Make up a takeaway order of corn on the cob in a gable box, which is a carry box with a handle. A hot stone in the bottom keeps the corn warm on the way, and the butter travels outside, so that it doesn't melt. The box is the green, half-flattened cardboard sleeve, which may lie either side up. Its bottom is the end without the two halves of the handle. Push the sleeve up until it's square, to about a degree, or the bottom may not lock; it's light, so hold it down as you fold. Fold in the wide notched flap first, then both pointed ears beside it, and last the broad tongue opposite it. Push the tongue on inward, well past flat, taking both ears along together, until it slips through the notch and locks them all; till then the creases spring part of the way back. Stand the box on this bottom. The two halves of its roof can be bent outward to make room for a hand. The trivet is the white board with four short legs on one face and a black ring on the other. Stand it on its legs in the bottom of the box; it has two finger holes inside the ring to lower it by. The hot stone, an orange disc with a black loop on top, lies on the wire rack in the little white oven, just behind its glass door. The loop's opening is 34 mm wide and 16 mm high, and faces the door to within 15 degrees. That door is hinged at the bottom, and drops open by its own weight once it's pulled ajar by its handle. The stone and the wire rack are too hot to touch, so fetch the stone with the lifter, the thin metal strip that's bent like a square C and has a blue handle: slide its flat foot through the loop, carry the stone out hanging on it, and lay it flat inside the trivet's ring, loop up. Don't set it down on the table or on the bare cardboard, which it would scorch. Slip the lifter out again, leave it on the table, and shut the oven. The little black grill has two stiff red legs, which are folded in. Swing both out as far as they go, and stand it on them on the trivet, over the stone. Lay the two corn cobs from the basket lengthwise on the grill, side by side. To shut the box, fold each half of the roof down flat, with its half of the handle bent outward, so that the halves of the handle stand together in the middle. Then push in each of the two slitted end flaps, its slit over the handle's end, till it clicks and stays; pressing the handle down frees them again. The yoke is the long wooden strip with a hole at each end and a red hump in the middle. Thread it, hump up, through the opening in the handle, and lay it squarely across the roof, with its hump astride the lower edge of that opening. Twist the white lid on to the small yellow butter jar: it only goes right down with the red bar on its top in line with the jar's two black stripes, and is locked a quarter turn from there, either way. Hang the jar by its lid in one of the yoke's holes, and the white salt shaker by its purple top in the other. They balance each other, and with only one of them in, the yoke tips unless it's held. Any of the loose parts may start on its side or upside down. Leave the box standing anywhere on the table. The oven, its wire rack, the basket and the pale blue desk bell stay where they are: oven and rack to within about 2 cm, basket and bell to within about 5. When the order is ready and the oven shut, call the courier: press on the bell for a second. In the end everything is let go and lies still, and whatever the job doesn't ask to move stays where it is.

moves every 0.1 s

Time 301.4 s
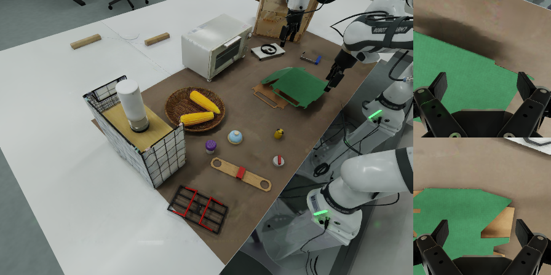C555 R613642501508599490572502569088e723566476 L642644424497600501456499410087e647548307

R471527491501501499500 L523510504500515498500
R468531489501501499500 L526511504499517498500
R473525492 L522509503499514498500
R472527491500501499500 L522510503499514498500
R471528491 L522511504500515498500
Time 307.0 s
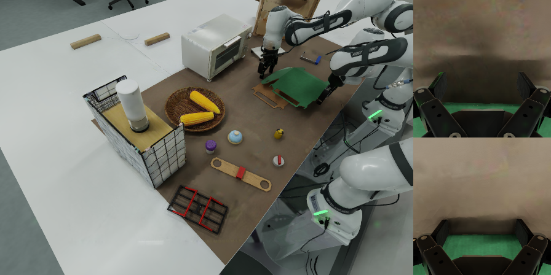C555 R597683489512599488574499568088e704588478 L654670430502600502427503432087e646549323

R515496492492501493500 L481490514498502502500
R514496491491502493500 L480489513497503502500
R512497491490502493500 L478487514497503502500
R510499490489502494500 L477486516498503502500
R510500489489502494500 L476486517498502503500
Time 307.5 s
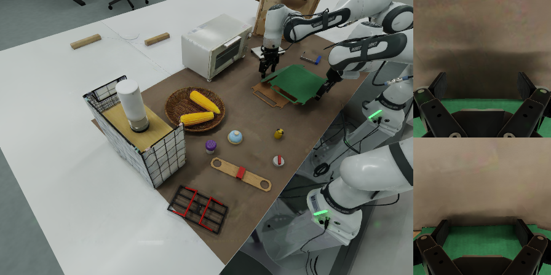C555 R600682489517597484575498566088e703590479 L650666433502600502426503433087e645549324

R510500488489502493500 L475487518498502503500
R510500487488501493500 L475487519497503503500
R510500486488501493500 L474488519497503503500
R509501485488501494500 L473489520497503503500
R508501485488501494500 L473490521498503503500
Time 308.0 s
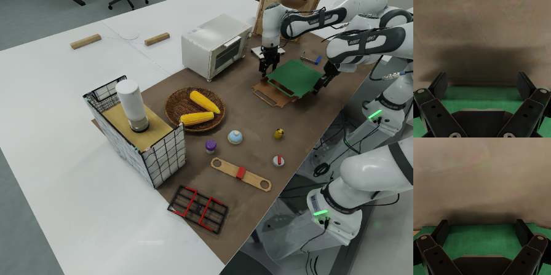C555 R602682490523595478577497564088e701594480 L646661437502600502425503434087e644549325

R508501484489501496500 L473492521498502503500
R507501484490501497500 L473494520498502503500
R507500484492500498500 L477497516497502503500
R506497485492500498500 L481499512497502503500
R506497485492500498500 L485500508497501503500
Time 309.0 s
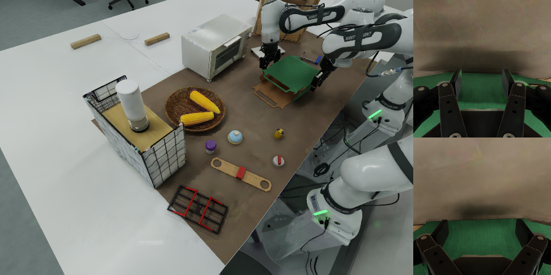C555 R602676491526593474577496563088e699598480 L642658438505600501426504433050e643549326

R492463503494506501500 L493487467498490494490
R494462500495510501500 L489491468498488493500
R496456499495514500500 L486495468497485491500
R499464497495511500500e499504502 L487496474498488493500
R501461497495512500500 L487497475498488492500
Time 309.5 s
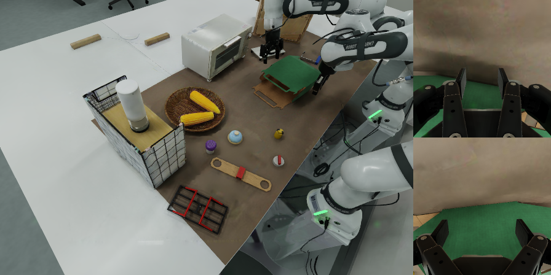C555 R599663494521594472585497553088e699601480 L640656430514599501436510424043e643548318

R503459497495515500500 L487497475498487491500
R506454497495516499500 L486498474497486490500
R511449495495520499500 L482498470497483488500
R515448492496523499500 L480498467497481486500
R520457486496525499462 L479498465497480484500
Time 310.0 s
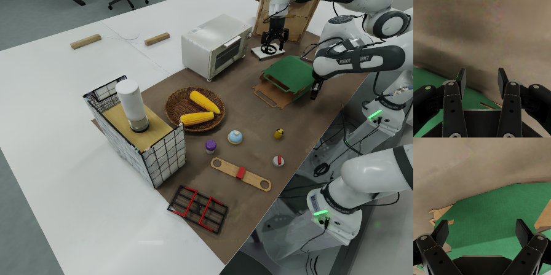C555 R598648495512594467595499532088e702594481 L634657422528596504454517413043e642548312

R525466481497526499462 L479498463497479483500
R531478475497527498463 L479499464498479482500
R536487471498528498479 L480499466498479482500
R540493469498528497494 L480500469498479482500
R543497468498528497500 L480500471498479483500
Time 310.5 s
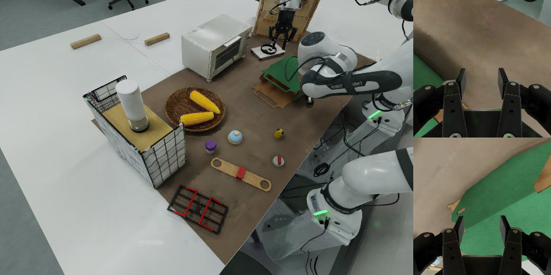C555 R600640489499593464600500498051e716574478 L626658411545588512485521403043e641548305

R544498469499528498500 L479501475498480483500
R543498471499529499500 L479502477498480482500
R543498472499529499500 L478503480499479482500
R543498472499529499500 L477504482499479482500
R541498473500530499500 L475505485498479482500
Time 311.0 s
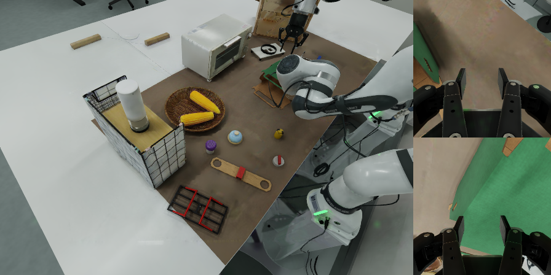C555 R608639480488594467593499464051e731559469 L617660404558577526517521404043e639549303

R540498473500530500500 L474507488498480481500
R539498472500530500500 L473509493498480481500
R538499471500529500500 L471510497497480481500
R537512470500528500500 L470511506497481482500
R535522471500525500500 L470510512497482483500
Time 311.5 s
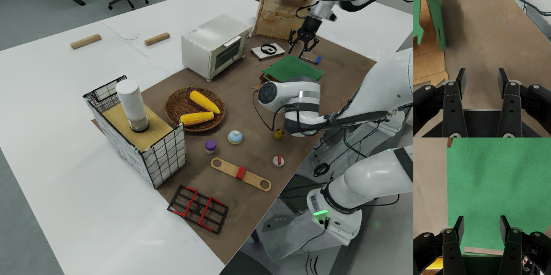C555 R616638473479594474577500437051e743552460 L609662402564565542544514411043e636548307

R531525476499520501500 L474507514497487486500
R525524483499514501500 L476507517497489488500
R519519489498509501500 L477506519498491490500
R515515492498506500500 L479505519498492490500
R512512492498504500500 L481504516498493491500
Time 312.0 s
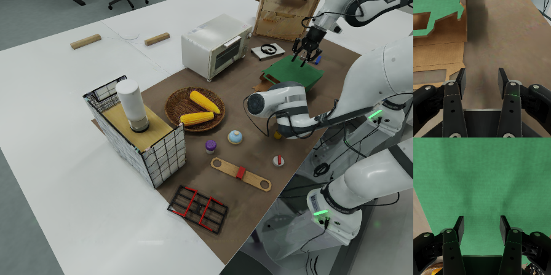C555 R622646468475595479566500425051e749549455 L602665408564556552560506420043e631549317

R510509492498503501500 L482503513498494492500
R508507492 L485503510498495493500
R508508492 L488501507498497495500
R508509492 L491500504498498496500
R508510492 L493499502498499497500
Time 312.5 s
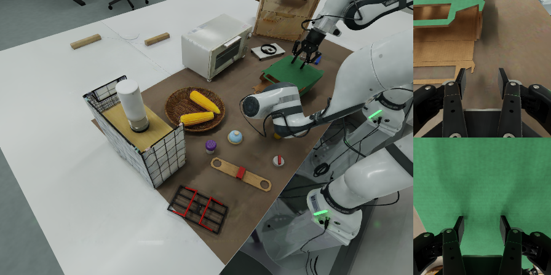C555 R622649468475594479564500423051e749549455 L599666411564554555564503423043e628550322

R507511492 L494498501498499497500
R506509492 L494498501498499497500
R505507492 L495498501498499497500
R506507492 L495498501498499497500
R506507492 L495498500498499497500
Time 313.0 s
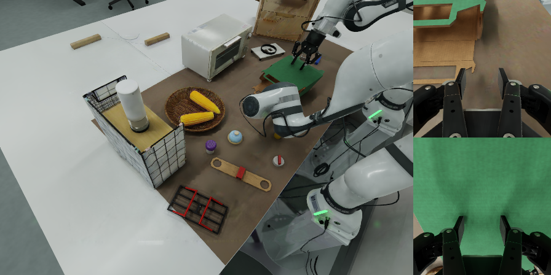C555 R622650468474594479564500423051e749549455 L599666412564554555564503423043e628550323

R507507493 L495498500498499497500
R507507494 L495498500498499497500
R507507494 L495498500498499497500
R506506495 L495498500498499497500
R506506495 L495499501498500497500
R506506495 L496500501
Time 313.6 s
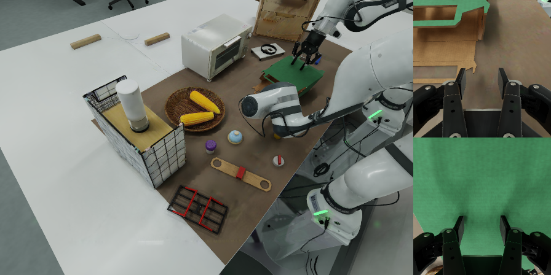C555 R622650468474594479563500423051e749549454 L598665412564553555564502424043e628550323

R506506495 L498501500
R506506495
R506506496
R506506497
R505506497
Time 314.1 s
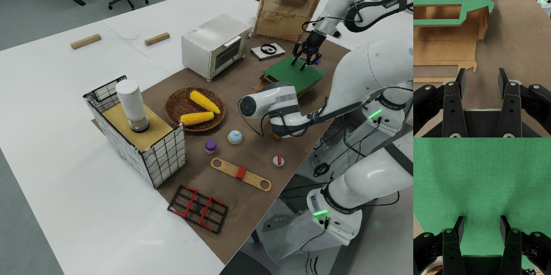C555 R623650467473594478563500423051e750549454 L598665412565553555564501423043e627550324

R505506497
R505506497
R505506497
R505506497
R505506498
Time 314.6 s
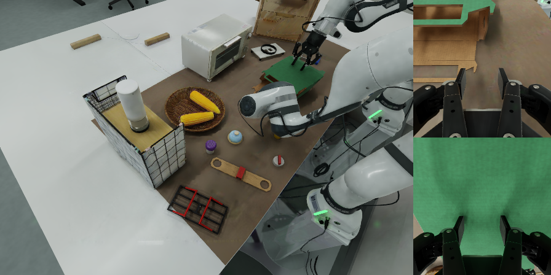C555 R623650467473594478563500423051e750549454 L598665412565553555564500423043e627550324

R505506498
R505506498
R505506498
R505506498
R505506498
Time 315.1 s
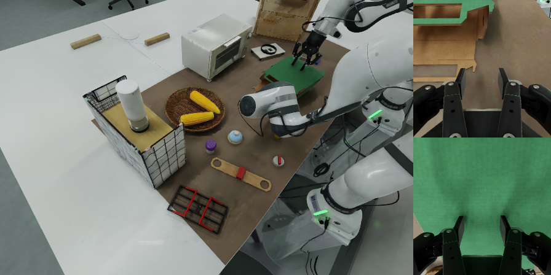C555 R623650467473594478563500423051e750549454 L598666412565553554564500423043e627550324

R505506498
R505506498
R505506498
R505506498
R505506498 L505496513
R505506498 L511493525
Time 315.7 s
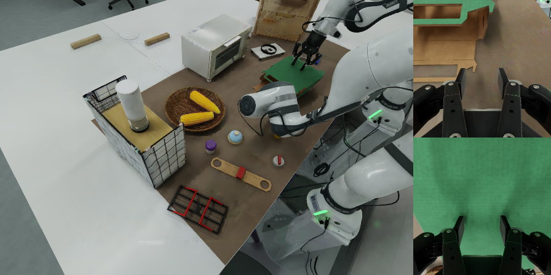C555 R623650467473594478563500423051e750549454 L598665412565553554564500423043e627550324

R505506498 L516485534
R505506498 L521480540500499501500
R505506498 L520472536499498502500
R505506498 L518465529499497504500
R505506498 L516458522499496504500
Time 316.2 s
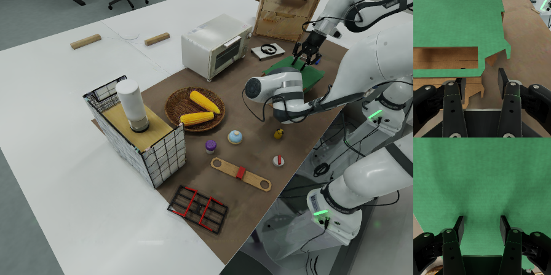C555 R623650467473594478563500423051e750549454 L603658423566555551562498422043e630550323

R505506498 L516455516499497505500
R505506498 L519459514499498506500
R504506498 L523464516499498506500
R504506498 L526472518498498506500
R504506498 L527478520498498505500
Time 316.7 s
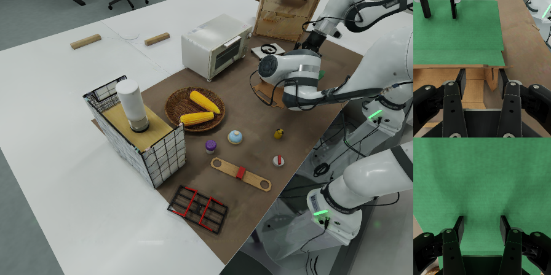C555 R623650467473594478563500422051e750549454 L609644429563559551564499423043e635548314

R504506498 L521487514499499504500
R504506498 L513493509500499503500
R504506498 L512506496499499504500
R504506498 L514515485499499504500
R504506498 L519523479499498505500
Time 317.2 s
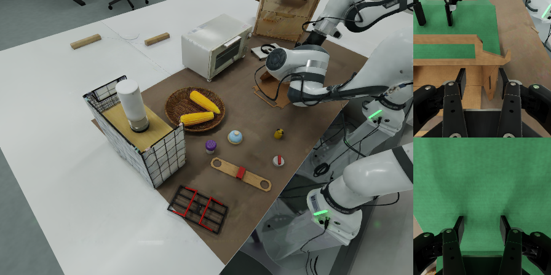C555 R623650467473594478563500422051e750549454 L614644430562562549563498423043e637548312

R504506498 L522527475499498505500
R505491498 L520528483500499504500
R506476498 L517527493501499504500
R507461498 L514527502503500504500
R507461498 L511520507504500503500
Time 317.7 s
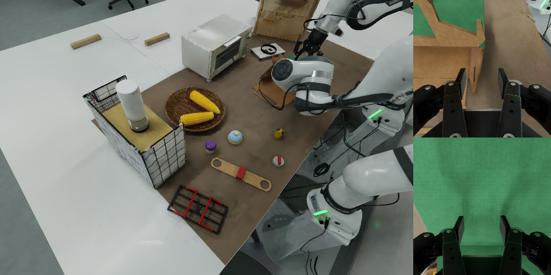C555 R623646467473594479564501423051e752549453 L619653425560564547564497423043e638548311

R521466501496500503500 L511522511504500502500
R535475503493500506500 L510526514503499502500
R547482506491500508500 L510530517503499502500
R557487507491499509500 L511529518503499503500
R561489506491499510500 L512526518503499503500
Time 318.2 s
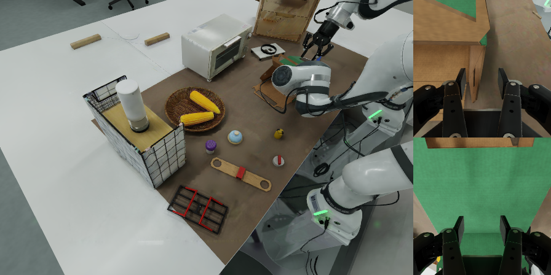C555 R632639469465589471563499422051e763547447 L622661428560564548564497423043e636548317

R562491504491499511500 L512521519503500503500
R549492500493499509500 L509515516503500502500
R545492498494499508460 L507512516503499502500
R540492496494498508460 L506511515503499503500
R537493496494498508460 L507511515503499503500
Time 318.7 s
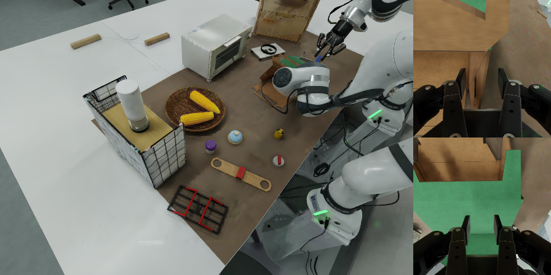C555 R648638471456582464563500422027e777548441 L625664432560564547564497423043e636549322

R533493496494498507466 L507510514503499503500
R528493496495498506481 L506510512503499503500
R523492494495498506491 L505509511503499503500
R519492494496498505500 L504508510503499503500
R515492494496498504500 L503507509503499503500
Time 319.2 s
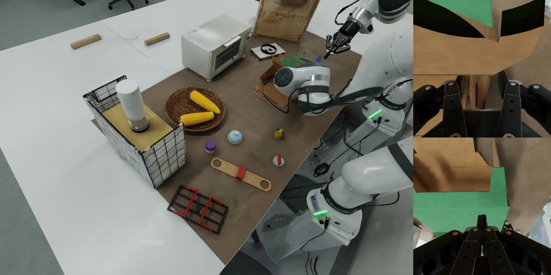C555 R656638472451578461562500422000e784549438 L627666434560564547564497423043e636549324

R511493493497498503500 L502507508503499503500
R507493493497498503500 L501506507503499503500
R505493493498498502500 L501506507503499502500
R504493494498498502500 L501505507503499502500
R503493494498498502500 L501505506503499502500
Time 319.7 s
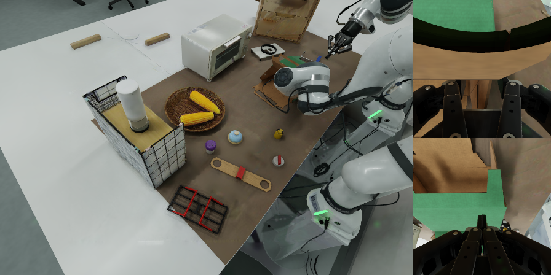C555 R657637472450577460562500422000e786550437 L627666434560564547564497423043e636549325

R503493494498498502500 L502505506503499502500
R503493494498498502500 L502505506503499502460
R503494494498498502500 L502504506503499503460
R503494494498498501500 L502504506503499503460
R503494494498498501500 L502504506503499503473
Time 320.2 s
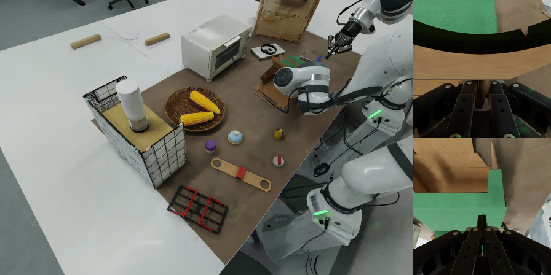C555 R657637472450577460562500422000e786550437 L627666435560564548564497423007e636549325

R503493494498498501500 L502505505503499502489
R503493494498498501500 L503507503502499502500
R503493494498498501500 L503506502
R503493494498498501500 L502506501
R503493494498498501500 L502506501
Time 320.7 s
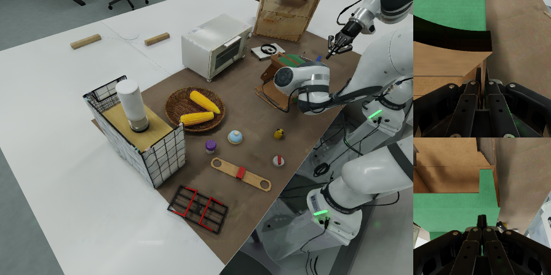C555 R657637471450577460563500422000e786550437 L627666435560564548564498423004e636549325

R502494496498498502500 L502506501
R501495498 L502506501
R500497499 L502506501
L502506500
L502506499
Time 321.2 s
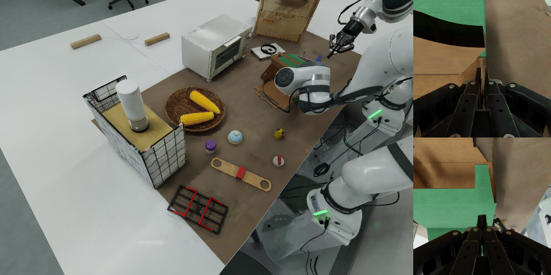C555 R658636471450576458564500423000e787550436 L627666436559564549565499424004e636549325

L501506498499500501496
L500506499498500500496
L500506499497500499496
L499506500496500498496
L498505499498500495496
L497505498500500492496
L496504496503500490496
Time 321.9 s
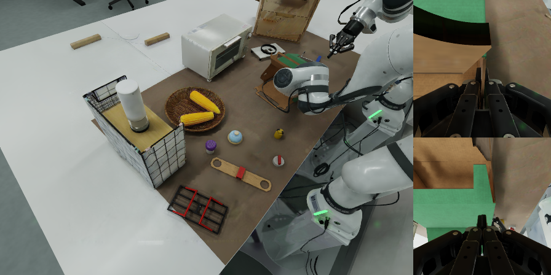C555 R658635471450575458564500423000e787550437 L627666436560563550565498424004e635549326

L495504495505501489496
L495504495504501492496
L497504496502501494496
L498505497500501497496
L499505498
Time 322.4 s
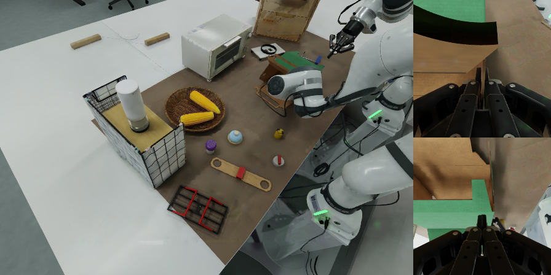C555 R658635471450575458564500423000e787550437 L626666436565555552565496424004e634550328

L499505498
L499505498
L499505498
L499505498
L499505498
L499505498
L499505498
L499505498
L499505498
L499505498
L499505498
R499515503 L499505498
R498530505499500501500 L499505498
R498536507 L499505498
R496541506 L499505498
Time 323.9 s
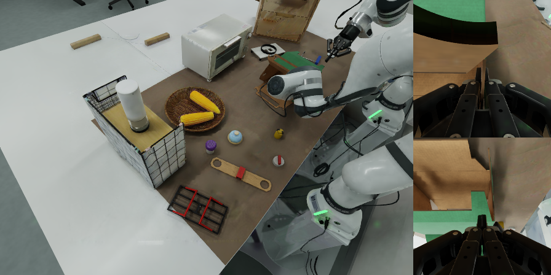C555 R658642471449574456565499424000e784549439 L626666436565555552565496424004e634550328

R494540503 L499505498
R489538497 L499505498
R486537493 L499505498
R481533488 L499505498
R477530484 L499505498
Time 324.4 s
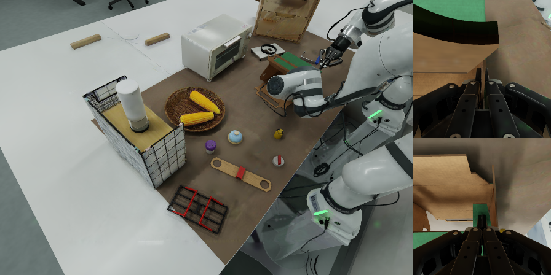C555 R655654469449573455564498423000e776547444 L626666436565555552564496424004e634550328

R475523483 L499505498
R474517483 L499505498
R479510489 L499505498
R485505495 L499505498
R490502499 L499505498
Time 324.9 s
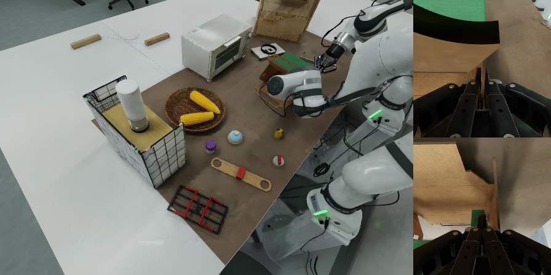C555 R649661464450574456564498424000e769547447 L626666436565555552564496424004e634550329

R492500500 L499505498
R504495510 L499505498
R515491519 L499505498
R525488527 L499505498
R539487516 L499505498
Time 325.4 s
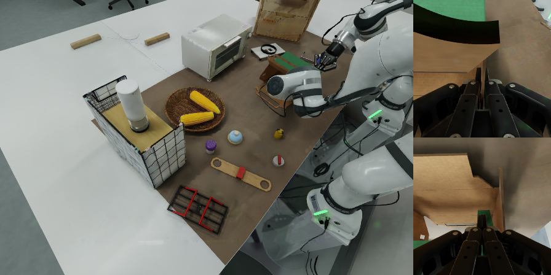C555 R651660468448574456563499423000e771547447 L626666436565555552564496424004e634550329

R548487501 L499505498
R547489490 L499505498
R542502480 L499505498
R537514475 L499505498
R529520475 L499505498
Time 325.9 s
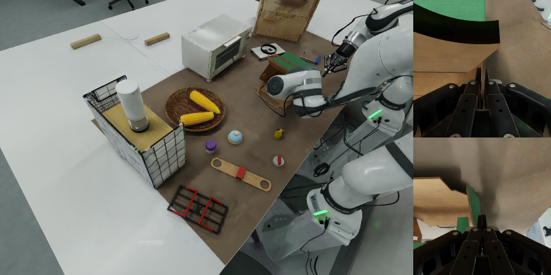C555 R664660464449573455564498423000e781548441 L626666436565555552564496424004e634550329

R510519490 L499505498
R493516508 L499505498
R479510522 L499505498
R471508529 L499505498
R462506529 L499505498
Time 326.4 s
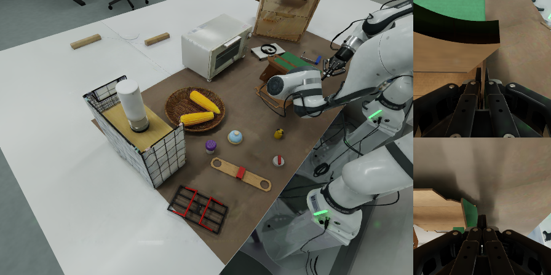C555 R662664465449574456565499424000e778548443 L626666436565555552564496424004e634550329

R457506527 L499505498
R455507518 L499505498
R454507510 L499505498
R458507501 L499505498
R461506493 L499505498
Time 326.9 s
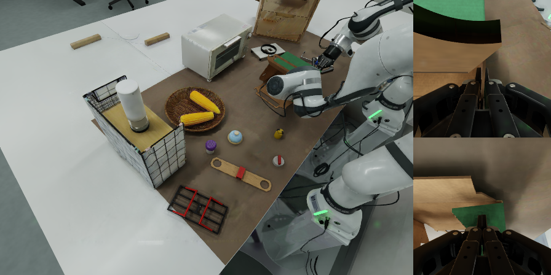C555 R650666469449574456564499424000e765547450 L626666436565555552564496424004e634550329

R472504493 L499505497
R481502495 L499505497
R488500499 L499505497
R491499500 L499505497
R501485517 L499505497
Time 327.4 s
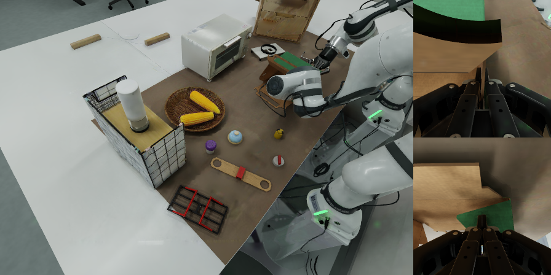C555 R646667468449574456565499424000e761547452 L626666436565555552564496424004e634550329

R511472534 L499505497
R508468546 L499505497
R504468551 L499505497
R499473546 L499505497
R489483541 L499505497
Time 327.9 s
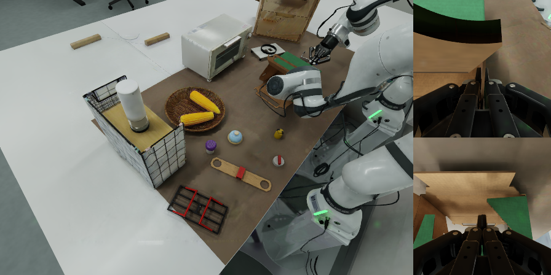C555 R646658483447573457564501423000e762547453 L626666436565555552564496424004e634550329

R480490539 L499505497
R473496540499499497500 L499505497
R477501532499499497500 L499505497
R475502534499499496500 L499505497
R474502536499499496500 L499505497
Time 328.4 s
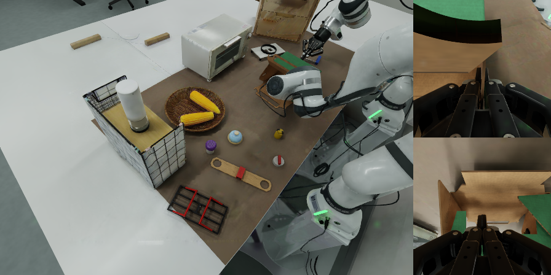C555 R639656495446573457564502423001e755549460 L626666436565555552564496424004e634550329

R471499541499499497500 L499505497
R477499533499499497500 L499505497
R476507533499499497500 L499505497
R475514532500499496500 L499505497
R471519534500499496500 L499505497
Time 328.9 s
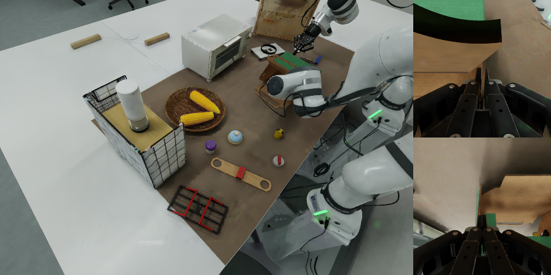C555 R630657507447573457564502423000e746552467 L626666436565555552564496424004e634550329

R477516526500499497500 L499505497
R485521513499499497500 L499505497
R493524501499499497500 L499505497
R505517486 L499505497
R513509475 L499505497
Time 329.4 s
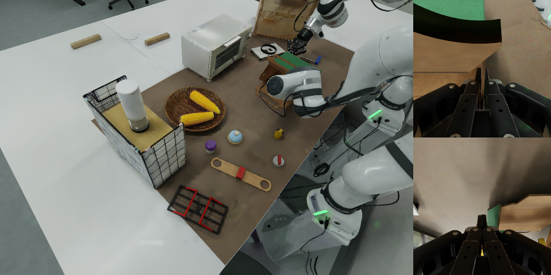C555 R627666509449574455564498424000e739556472 L626666436565555552564496424004e634550329

R515502464 L499505497
R515498458 L499505497
R508496454 L499505497
R502496452 L499505497
R494496459 L499505497
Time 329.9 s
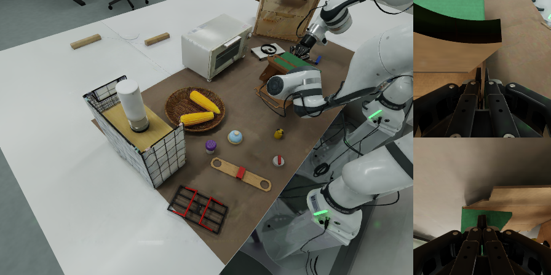C555 R628667495449573454565498424000e741554468 L626666436565555552564496424004e634550329

R490497466 L499505497
R493497478 L499505497
R496497487 L499505497
R499496493 L499505497
R500496495 L499505497
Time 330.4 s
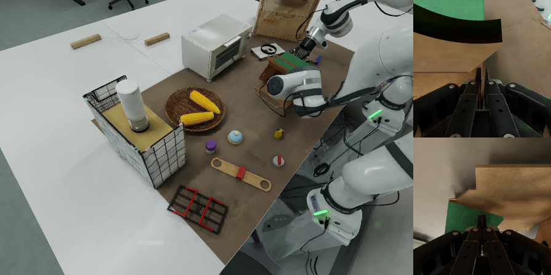C555 R626668490450574455566499425001e742553466 L626666436565555552564496424004e634550329

R513491501 L499505497
R526487507 L499505497
R535483511 L499505497
R546482513 L499505497
R553483511 L499505497
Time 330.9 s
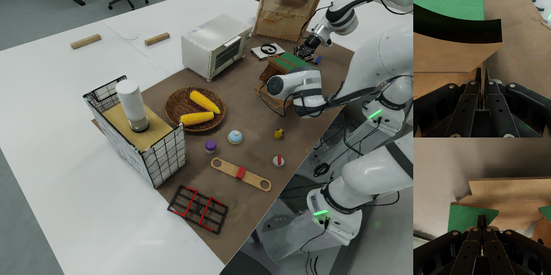C555 R633665493448573456563499423001e747551464 L626666436565555552564496424004e634550329

R554486508 L499505497
R556490506 L499505497
R557493504501497499500 L499505497
R555495502502497499500 L499505497
R546506501502497499500 L499505497
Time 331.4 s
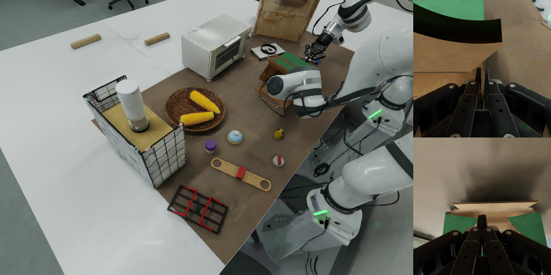C555 R648663497447573457563499422001e756548460 L626666436565555552564496424004e634550329

R535514500501497499500 L499505497
R526519499501497499500 L499505497
R517515500 L499505497
R510514502 L499505497
R506513504 L499505497
